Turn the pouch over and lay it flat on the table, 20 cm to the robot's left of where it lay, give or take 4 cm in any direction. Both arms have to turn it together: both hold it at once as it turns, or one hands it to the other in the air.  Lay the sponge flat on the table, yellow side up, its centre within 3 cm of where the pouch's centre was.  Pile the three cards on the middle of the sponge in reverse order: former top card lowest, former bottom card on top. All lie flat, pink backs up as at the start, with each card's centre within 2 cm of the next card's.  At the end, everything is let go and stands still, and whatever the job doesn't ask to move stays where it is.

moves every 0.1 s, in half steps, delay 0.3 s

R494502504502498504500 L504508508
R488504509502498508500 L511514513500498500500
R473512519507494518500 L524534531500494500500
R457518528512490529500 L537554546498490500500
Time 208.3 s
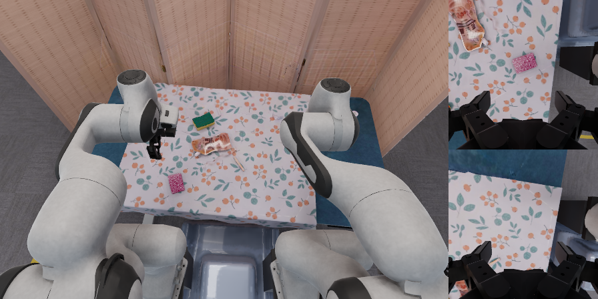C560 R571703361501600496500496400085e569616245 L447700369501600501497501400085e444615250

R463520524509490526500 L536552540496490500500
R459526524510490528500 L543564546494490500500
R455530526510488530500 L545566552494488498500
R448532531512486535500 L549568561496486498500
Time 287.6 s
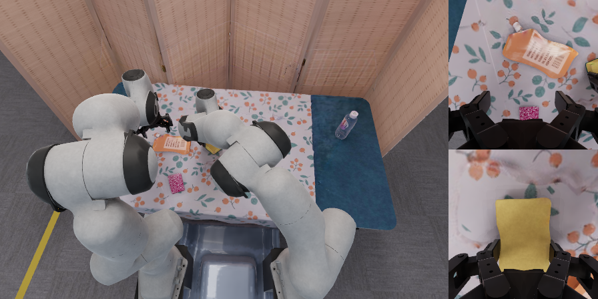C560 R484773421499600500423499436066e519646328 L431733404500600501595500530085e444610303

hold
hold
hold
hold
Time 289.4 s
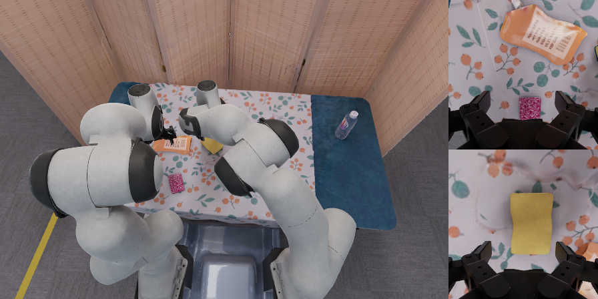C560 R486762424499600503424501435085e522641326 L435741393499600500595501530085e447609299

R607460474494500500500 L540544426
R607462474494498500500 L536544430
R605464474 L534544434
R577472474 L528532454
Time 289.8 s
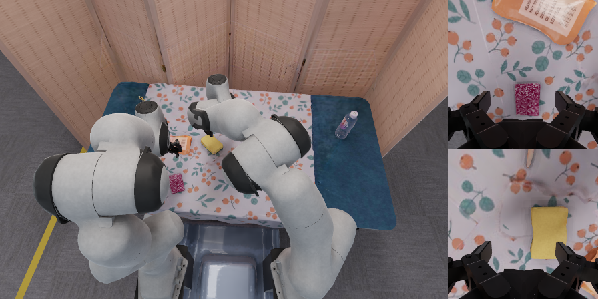C560 R497756425500600502423501437085e527635325 L441748381500600500595501530085e450609295

R575474476 L524534467
R579474476 L521536475
R583474477 L523542479
R573476478 L523540483
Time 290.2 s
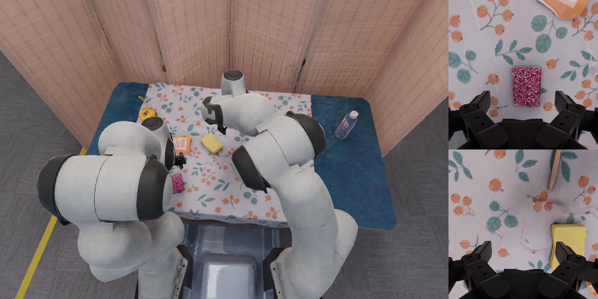C560 R511752425500600502423501437085e533630324 L445755372499600500595501530085e452609293

R565476480 L524542491
R553480479 L520538499
R547482479 L516536505
R541484480 L512534505
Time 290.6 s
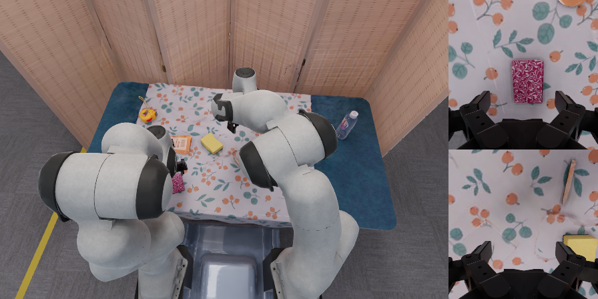C560 R522749425500600501423501437085e537627323 L445759368498600501596501529085e452609295

R535486480 L510530507
R531488480 L510528507498496496500
R527488481 L510524507
R527488481 L511524509
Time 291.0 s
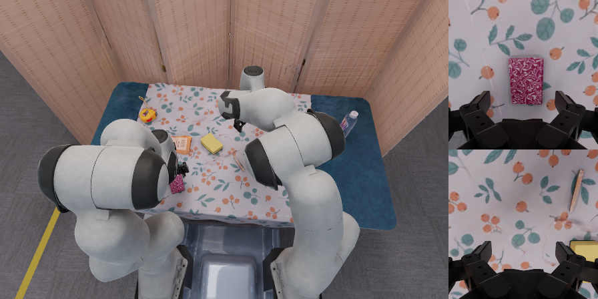C560 R528748425500600501423501437085e540626323 L446763367498600501596501529085e449609299

R527488481 L511522509500496496500
R525488481 L511522511500496494500
R519490481 L511518511500496494500
R513492479 L509514512498496494500
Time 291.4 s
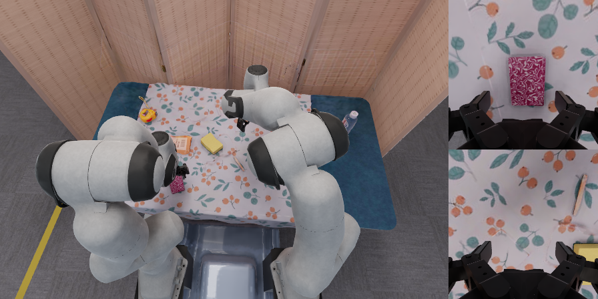C560 R531747425500600501423501437085e542625323 L446765366497600501596502529085e447610302

R509494479 L509512512
R507494480 L507510512
R507494480 L507510514
R507494482 L507510514
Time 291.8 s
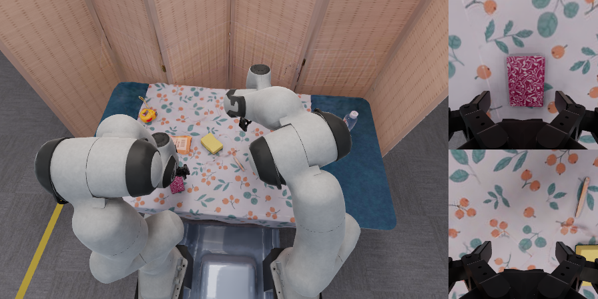C560 R533746425500600501423501437085e543624322 L447766366498600501596502529085e446610304

R507494482 L507510514
R505494486 L507508514
R505496486 L507508514
R505496488 L505508512
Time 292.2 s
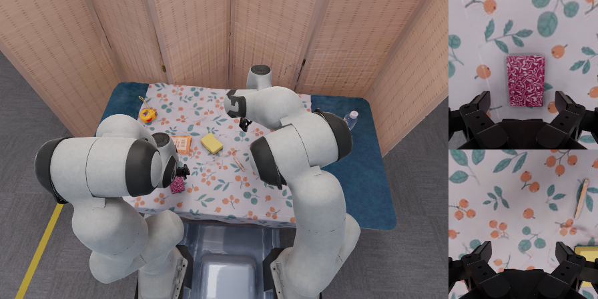C560 R533746424500600501423501436085e543624322 L447766366498600501596502529085e446610304

R505496488 L505508510
R505496488 L503508510
R505496488 L502506508
R505496488 L502504508
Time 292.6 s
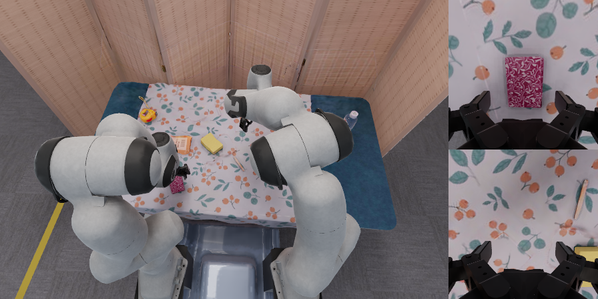C560 R534746424500600501423500436085e543624322 L447767366498600501595501530085e445610305

R503496488 L502504506
R501496490 L502504506
R498496494 L502504506
R496498496 L502504506
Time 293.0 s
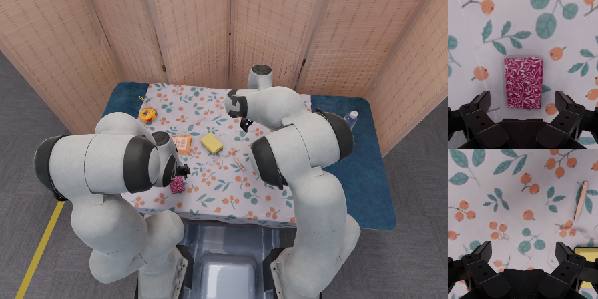C560 R534746424500600501423500436085e543624322 L448767367499600500595501530085e445611306

R496500498 L500502506
L500502506
L500502506
L500502506
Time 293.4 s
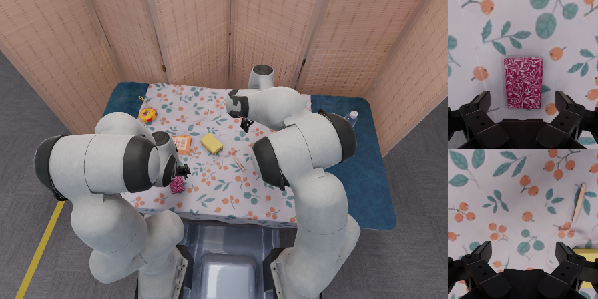C560 R534745423499600500423500436085e544623321 L448767367499600500595501530085e444611306

L502502506
L502502504
L502502504
L502504502
L502502504
L500508504500500500493
L500514506500500500493
L498522508500498498495
L501528510
L503528510
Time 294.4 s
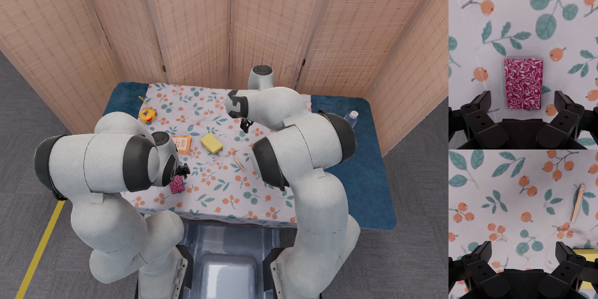C560 R534745422499600500423499436085e544623321 L447767367499600500595501530081e444611307

L506526508
L510524507
L512522507
L512520507
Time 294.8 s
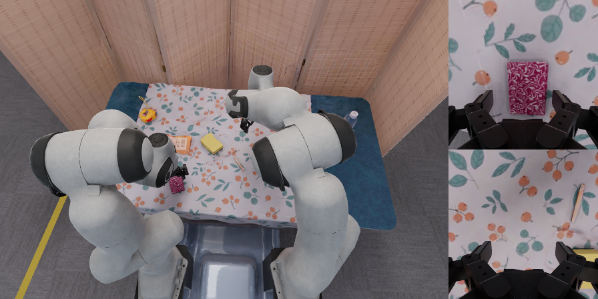C560 R534745422499600500423499436085e544623321 L446770368499600501595501531078e440612311

L510516507
L510514507
L510510507
L508506508
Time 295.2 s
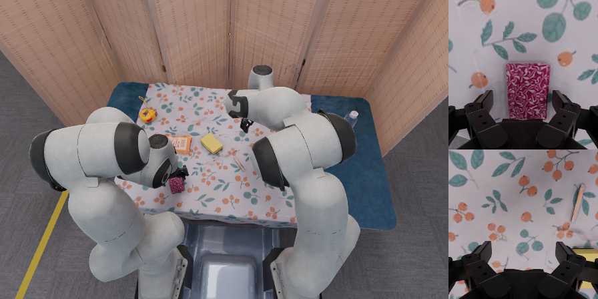C560 R534745422499600500423499436085e544623321 L446773368500600500595500531078e438614314

L508504508
L508502506
L508502506
L508502506
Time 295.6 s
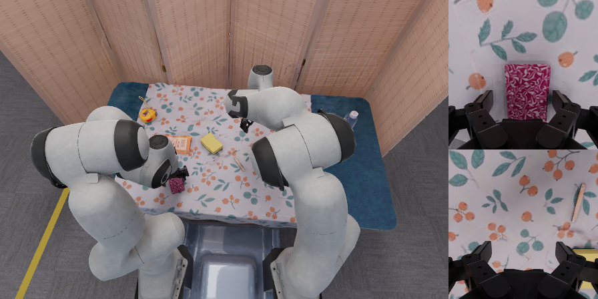C560 R534745423500600500423500436085e544623321 L446774368500600500595500531078e437615316

L508502506
L508502506
L510502505
L508502506
L506502504
L502500502
hold
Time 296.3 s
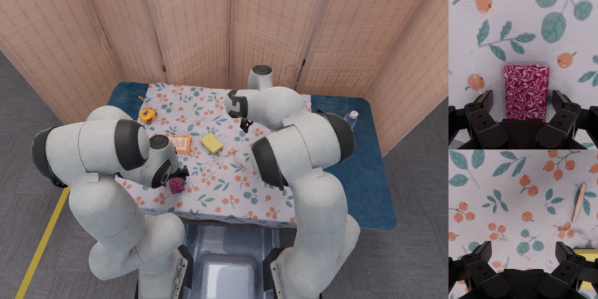C560 R534746423500600500423500436085e544623321 L446774368500600500595500531078e437615317

hold
L502500502
L502502502
hold
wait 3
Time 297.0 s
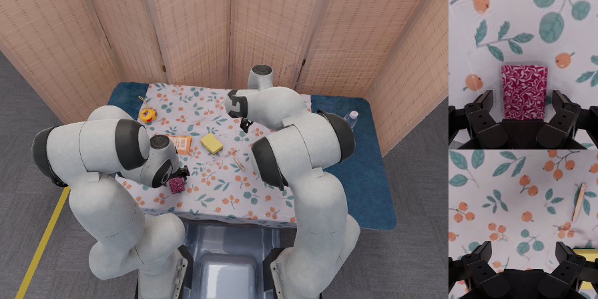C560 R534746423500600500423500436085e544623321 L447774368500600500595500531078e437615317

L502500502500500500472
L500500502500500500472
L500500500500500500475
L500500500500500500484
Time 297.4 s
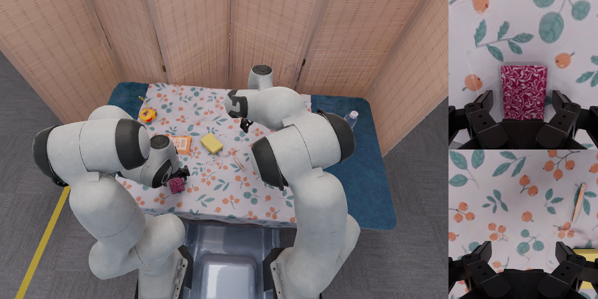C560 R534746423500600500423500436085e544623321 L447775368500600500595500531077e437615317

L500500500500500500495
hold
hold
hold
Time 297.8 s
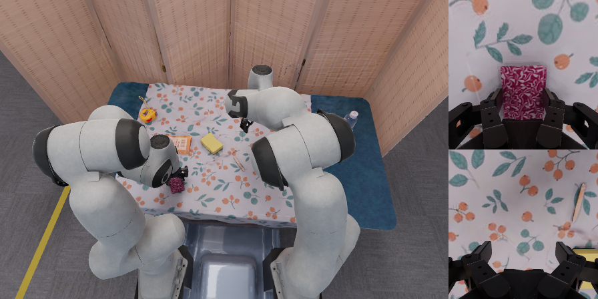C560 R534746423500600500423500436085e544623321 L447774369500600501595500531052e437615317

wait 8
L500496498
L500490498
L504474504
L509458510500498500500
L518438529500496502500
L522420545500492506500
L531420560500490506500
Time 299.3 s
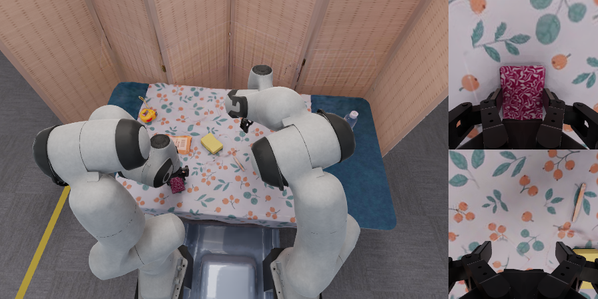C560 R534746423500600500423500436085e544623321 L449774369501600500594499533052e438615317

L538428568500490506500
L542442570500488506500
L548460570500484504500
L556472571498482502500
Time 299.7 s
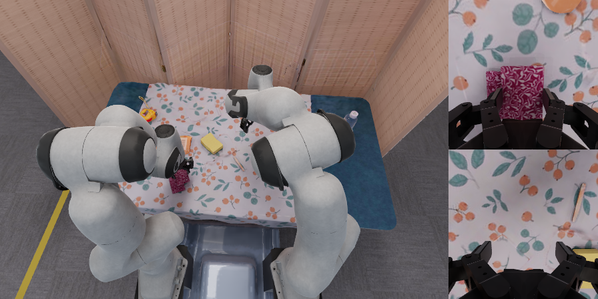C560 R534746423500600500423500436085e544623321 L454766376502600500593498538052e442612312

L560482573498482502500
L547490556496486500500
L545496560496486500500
L546496564496486500500
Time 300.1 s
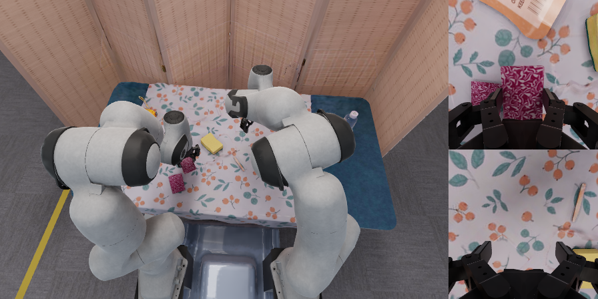C560 R534746423500600500423500436085e544623321 L461760387500600502590499544052e444612312

L550496575496484500500
L541494560496488500500
L546494564496488500500
L548494568496486500500
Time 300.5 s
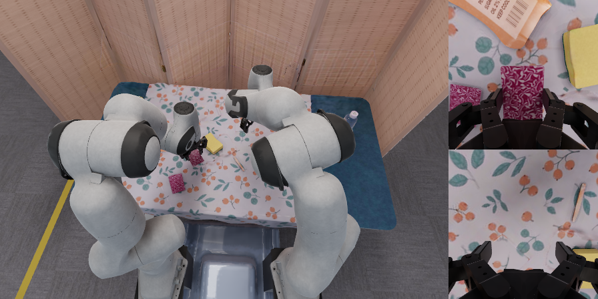C560 R534746423500600500423500436085e544623321 L468759394500600502587499550052e443614317

L554492577498484502500
L544492564498488502500
L546498564498488502500
L541502560498488502500
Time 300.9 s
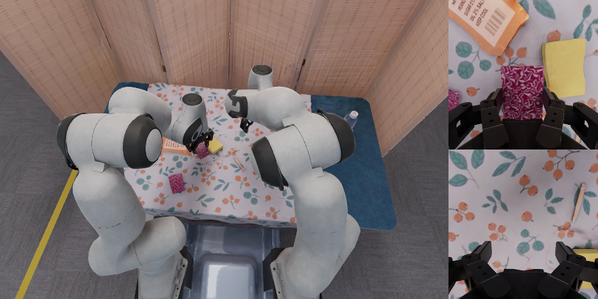C560 R534746423500600500423500436085e544623321 L475759404500600501582499557052e443618324

L537502556498488502500
L533512548498492500500
L524516539498494500500
L518520531
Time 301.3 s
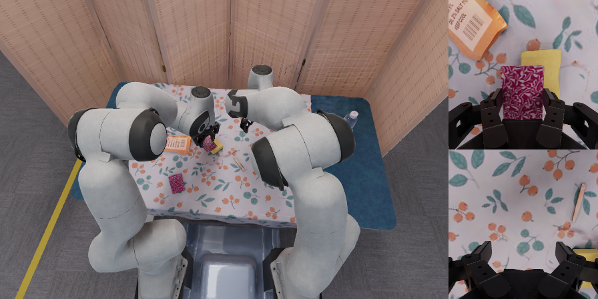C560 R534746423500600500423500436085e544623321 L482759412500600501578499562052e444622331

L511518521
L507514518
L507508514
L505506514
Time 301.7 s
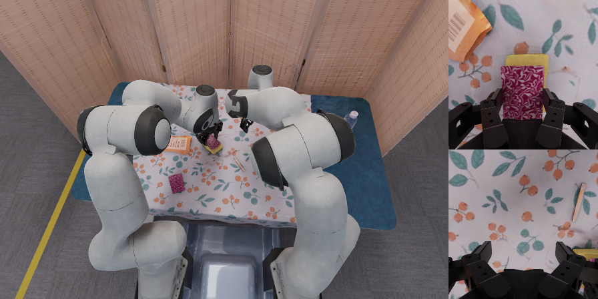C560 R534745423499600500423500436085e544623321 L485763416500600500576500565053e445626336

L505500514
L507498514
L507498514
L507494514
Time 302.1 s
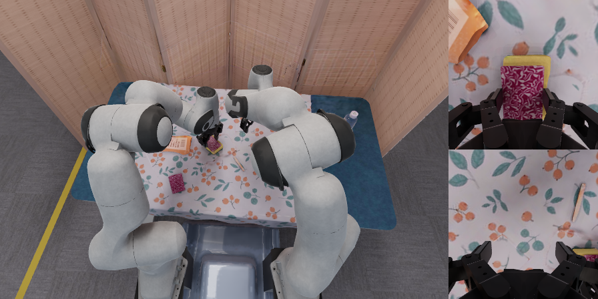C560 R534745423499600500423500436085e544623321 L485767417500600499576501565053e445629339

L507492514
L507488514
L507486514
L507486514
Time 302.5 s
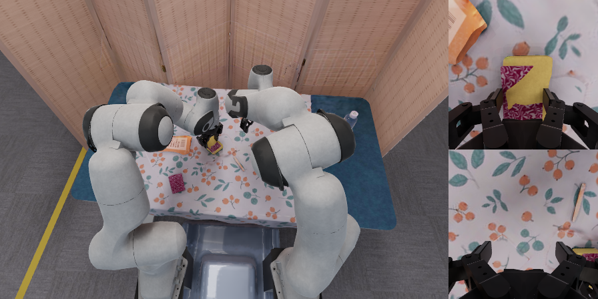C560 R534745423499600500423500436085e544623321 L485769417499600499576501565053e445629340

L507486514
L507486514
L507486512
L504490508
L502492502
